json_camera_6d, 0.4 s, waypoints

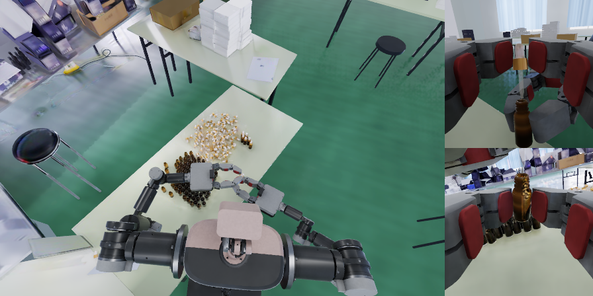R 70 186 1260, -86 -43 29, 51 -59 62, 23. L 100 139 1181, 100 -5 0, 5 90 -44, 17. Camera 1300, 1 -51 -86
{"right": {"position": [0.070, 0.186, 1.260], "rotation": [0.092, -0.682, -0.726, 0.510, -0.593, 0.622], "gripper": 0.023}, "left": {"position": [0.100, 0.139, 1.181], "rotation": [-0.025, -0.436, -0.899, 0.045, 0.898, -0.437], "gripper": 0.017}}

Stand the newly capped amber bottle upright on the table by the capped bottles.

{"right": {"position": [0.070, 0.186, 1.260], "rotation": [0.092, -0.682, -0.726, 0.510, -0.593, 0.622], "gripper": 0.023}, "left": {"position": [0.093, 0.150, 1.198], "rotation": [-0.024, -0.437, -0.899, 0.047, 0.898, -0.438], "gripper": 0.016}}
